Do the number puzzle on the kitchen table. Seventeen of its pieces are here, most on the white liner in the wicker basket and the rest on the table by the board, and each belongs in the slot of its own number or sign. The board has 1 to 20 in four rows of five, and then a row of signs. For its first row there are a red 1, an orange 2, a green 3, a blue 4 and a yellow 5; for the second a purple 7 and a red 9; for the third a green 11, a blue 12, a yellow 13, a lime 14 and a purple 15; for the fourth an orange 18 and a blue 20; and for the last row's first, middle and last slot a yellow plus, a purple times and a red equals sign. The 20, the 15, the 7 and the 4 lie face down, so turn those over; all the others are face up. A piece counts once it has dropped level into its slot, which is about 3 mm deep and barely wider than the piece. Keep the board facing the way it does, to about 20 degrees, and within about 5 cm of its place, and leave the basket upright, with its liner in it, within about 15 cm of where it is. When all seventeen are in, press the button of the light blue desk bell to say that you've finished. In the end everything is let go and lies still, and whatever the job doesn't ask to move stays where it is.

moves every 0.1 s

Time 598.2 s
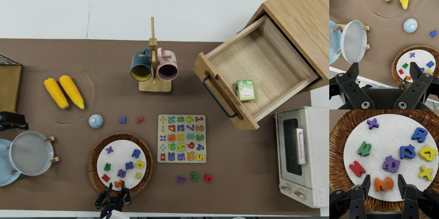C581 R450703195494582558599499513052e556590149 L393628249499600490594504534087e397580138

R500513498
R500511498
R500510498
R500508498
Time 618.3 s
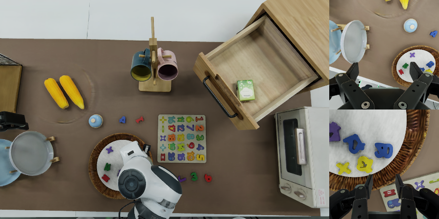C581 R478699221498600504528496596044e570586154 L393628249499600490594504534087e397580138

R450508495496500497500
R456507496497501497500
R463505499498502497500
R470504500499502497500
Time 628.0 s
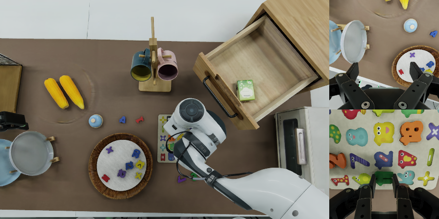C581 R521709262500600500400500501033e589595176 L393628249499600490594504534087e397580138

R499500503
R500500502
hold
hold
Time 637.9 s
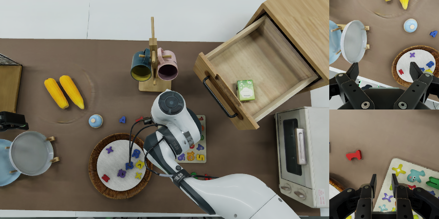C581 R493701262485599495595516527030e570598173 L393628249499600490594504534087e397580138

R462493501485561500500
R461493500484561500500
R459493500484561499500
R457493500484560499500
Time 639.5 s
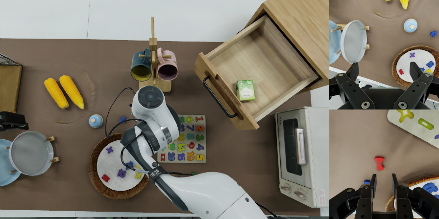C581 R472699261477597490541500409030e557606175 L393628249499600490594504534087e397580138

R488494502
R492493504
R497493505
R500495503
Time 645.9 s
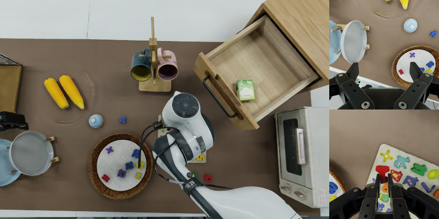C581 R505696258487599493590515542016e574591166 L393628249499600490594504534087e397580138

R553498498512437496490
R554497498511437496490
R557497499510438496490
R559497499510440495490
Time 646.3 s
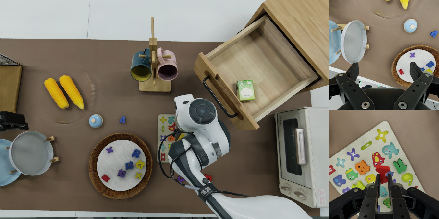C581 R520697256492600495546508588016e580587161 L393628249499600490594504534087e397580138

R556500500509448495490
R551502500508456495490
R538509501506467496490
R526514502505475497490
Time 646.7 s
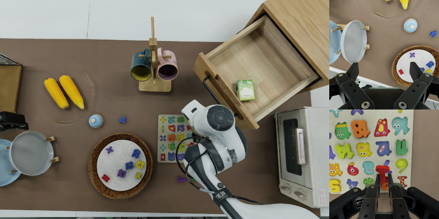C581 R534700253496600497505503600016e584584157 L393628249499600490594504534087e397580138

R514515505504485497490
R507514507504491498490
R502509509503495498490
R500507511503497498490
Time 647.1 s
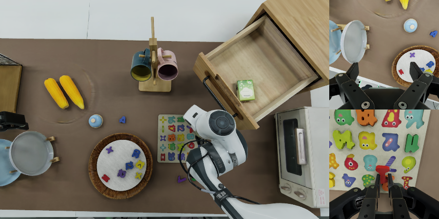C581 R537705251497600498496502600016e584584157 L393628249499600490594504534087e397580138

R500504513503498499490
R499504514503498499490
R499502514
R499501515
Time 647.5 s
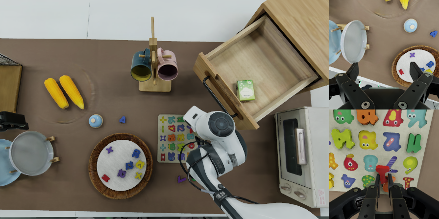C581 R537706251497600498496501600016e584584157 L393628249499600490594504534087e397580138

R499500515
R499500515
R499500515
R498500513
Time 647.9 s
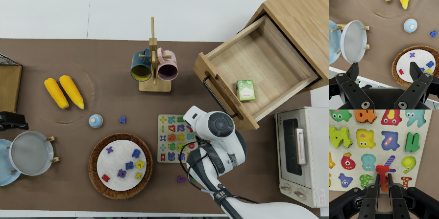C581 R537706252498600500494500600016e584584157 L393628249499600490594504534087e397580138

R498499511
R497499508
R498499504
hold
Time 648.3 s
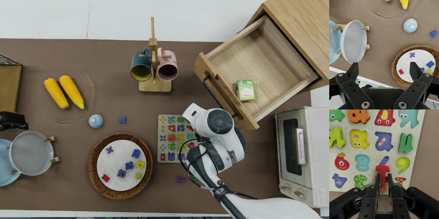C581 R537706255498600501493499600016e584585159 L393628249499600490594504534087e397580138

hold
R500499498
R501499498
R501499498
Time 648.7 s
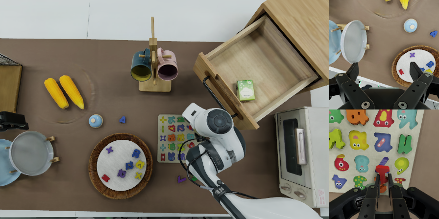C581 R536706255498600501494499600016e584585159 L393628249499600490594504534087e397580138

R501499498
R501499498
R501499498
R501499498
R501499498
hold
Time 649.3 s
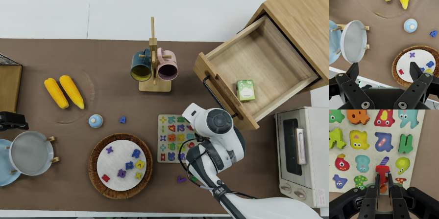C581 R537706255498600501494499600016e584585159 L393628249499600490594504534087e397580138

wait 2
R504499504500503495490
R508500508501506491490
R509501512502508486490
R508504514502510484490
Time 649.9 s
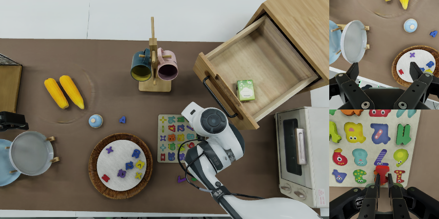C581 R540705256508600502500498600016e583585160 L393628249499600490594504534087e397580138

R507507517502510483490
R507509520502510483490
R508510522502507488490
R509511524501504494490
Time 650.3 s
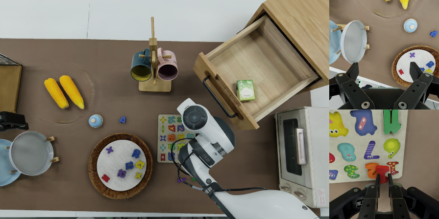C581 R543705259524597502508496600016e580588163 L393628249499600490594504534087e397580138

R507512520500502498490
R505512515
R501511509
R498510505
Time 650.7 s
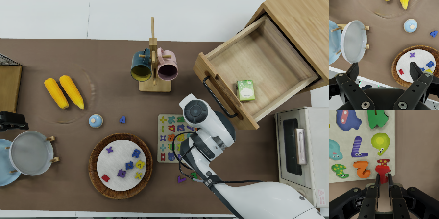C581 R546707264526597502510495599016e580590167 L393628249499600490594504534087e397580138

R497509503
R497509503
R497509502
R497509503
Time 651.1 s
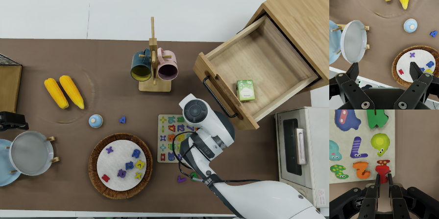C581 R546707264526597502510495599016e580590167 L393628249499600490594504534087e397580138

R497509503
R497509503
R497508503
R497508503
R497508503
R497508503
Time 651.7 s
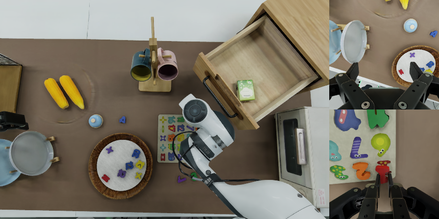C581 R546708264526597501510496599016e580591168 L393628249499600490594504534087e397580138

R496508503
R496506503
R497503503
R498501502
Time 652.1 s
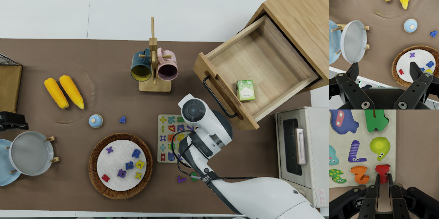C581 R545710264526597501510496599016e579592169 L393628249499600490594504534087e397580138

hold
hold
hold
hold
hold
hold
R501500499
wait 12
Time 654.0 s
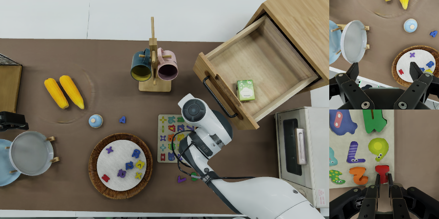C581 R545710265526597502510496599016e579592169 L393628249499600490594504534087e397580138

R500500499500500500514
R500499499500500500508
R500499499500500500508
hold
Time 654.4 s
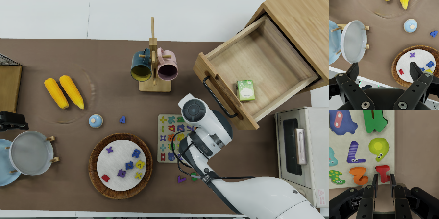C581 R545710265526597502510496599025e579592169 L393628249499600490594504534087e397580138

hold
hold
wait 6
R500498500
R500495500
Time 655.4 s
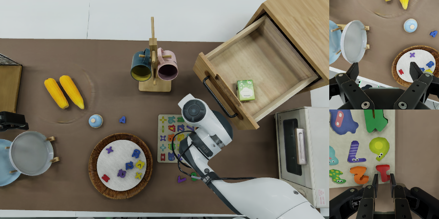C581 R545710265526597502510495599024e579591169 L393628249499600490594504534087e397580138

R500492500
R500490500
R500491499499500502500
R500492498498500502500
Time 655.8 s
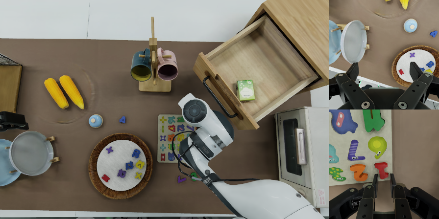C581 R545707265525597503510494599024e579591168 L393628249499600490594504534087e397580138

R500495497496500504500
R499497496495501505500
R499500495495501506476
R498501496495500506476
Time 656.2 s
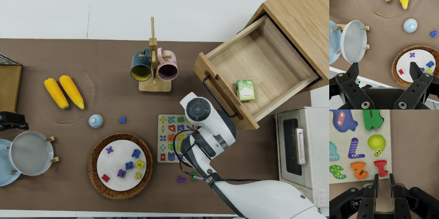C581 R546707265523597502510495599014e580590167 L393628249499600490594504534087e397580138

R497502496495500505478
R496504496496500505495
R495505496496500505500
R494506496497500504500
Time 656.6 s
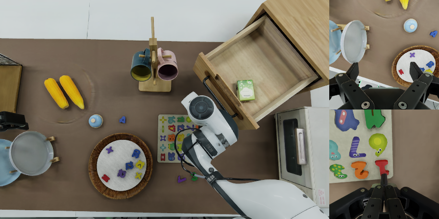C581 R546707265521598501510497599000e580590167 L393628249499600490594504534087e397580138

R494507497497500504500
R494507498497500504500
R495507499497500504500
R495508500498500504500
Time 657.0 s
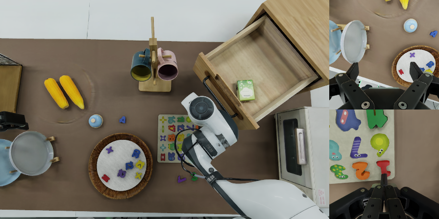C581 R546708264521598500510498599000e580590167 L393628249499600490594504534087e397580138

R494508500498500504500
R494508500498500504500
R494507500497500503500
R494506501497500503500
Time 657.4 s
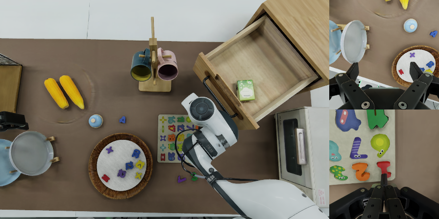C581 R546709264521598500510497599000e581590168 L393628249499600490594504534087e397580138

R494506501497500503500
R494506501497500503500
R494506501497500503500
R495505502498500503500
R496503503
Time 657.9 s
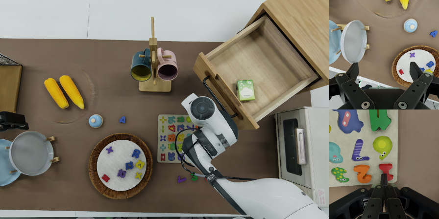C581 R545710263519598499510499600000e581591168 L393628249499600490594504534087e397580138

R497501504
R497501503
R498501502
hold
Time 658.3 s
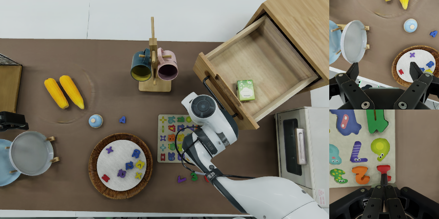C581 R545710264518598498510500600000e581591169 L393628249499600490594504534087e397580138

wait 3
R500492499
R501484497
R505478485
R511473472
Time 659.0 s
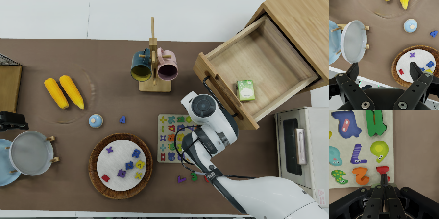C581 R544708265516599499510500600000e581590168 L393628249499600490594504534087e397580138

R517474458
R523476447
R527480442
R530482441
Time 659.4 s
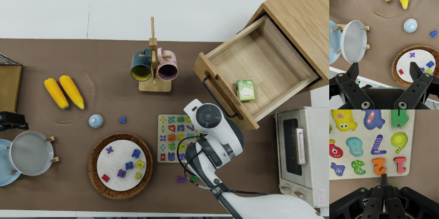C581 R546704254517599497510501599000e583585159 L393628249499600490594504534087e397580138

R534483444
R537483447
R540482454
R541482459
